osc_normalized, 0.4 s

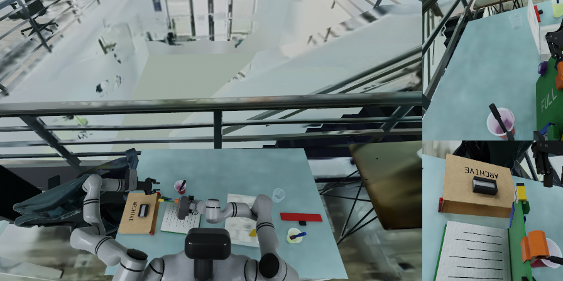R 327 120 185, 37 46 -80, 92 -10 37, 3. L 405 285 228, 29 -67 -68, -95 -11 -30, 31. Camera -72 -48 1233, 62 4 -78, 2 -100 -3

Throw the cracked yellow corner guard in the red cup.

[-0.010, 0.001, -0.006, -0.003, 0.003, 0.008, 1.00, -0.319, -0.003, -0.055, 0.175, -0.077, -0.193, 0.01]
